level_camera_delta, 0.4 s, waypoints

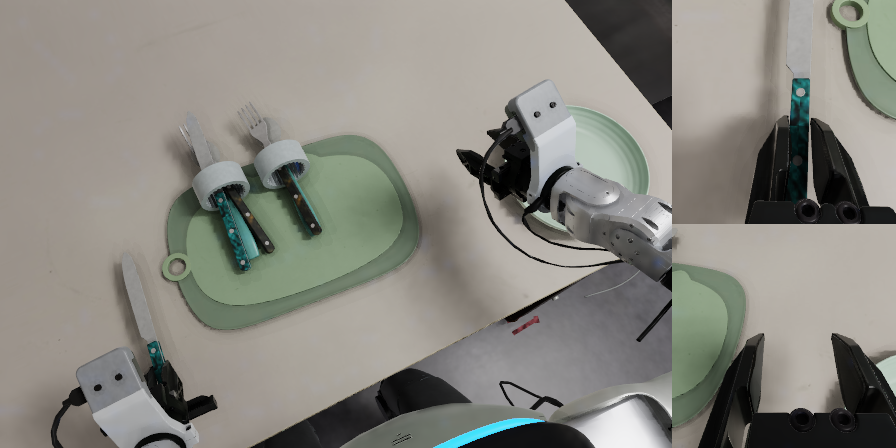R 174 571 327, -48 50 72, 83 1 55, 44. L -203 636 68, -28 67 69, 92 -3 40, 13. Camera 675, 0 93 37, 100 0 0

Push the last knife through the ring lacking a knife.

R500500500500500500499 L555462524514523459487
